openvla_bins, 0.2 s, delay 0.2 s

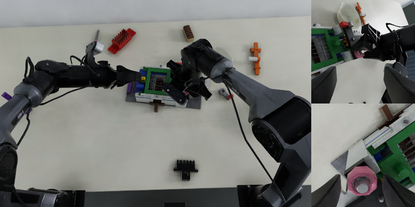R 97 -48 787, -2 33 94, -72 -66 22, 52. L -70 -78 687, 85 -5 52, 52 8 -85, 60. Camera 830, -2 -40 -92

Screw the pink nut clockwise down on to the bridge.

128 128 129 128 128 128 101 128 128 128 128 128 128 152
